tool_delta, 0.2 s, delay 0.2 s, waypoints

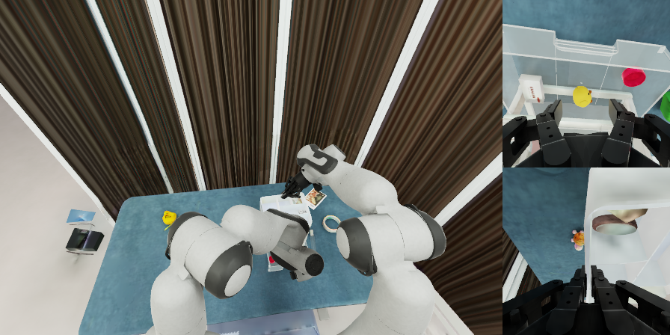R 138 862 662, -62 78 -8, 13 0 -99, 5. L 145 1024 460, -14 84 52, -96 1 -27, 56. Camera 1103, -2 71 70, 100 2 0

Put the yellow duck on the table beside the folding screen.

R505504506499502500495 L498493521500491502499
